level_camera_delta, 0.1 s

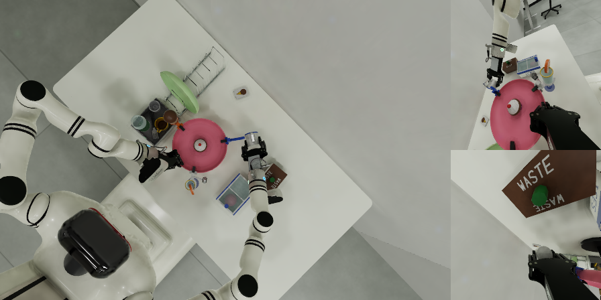R 117 1256 117, -2 57 82, -93 30 -23, 46. L -146 1233 42, 56 82 -15, -68 36 -64, 4. Camera 1354, 1 100 7, 100 -1 0

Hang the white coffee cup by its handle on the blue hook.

R497502500500499502489 L500500500500500500496
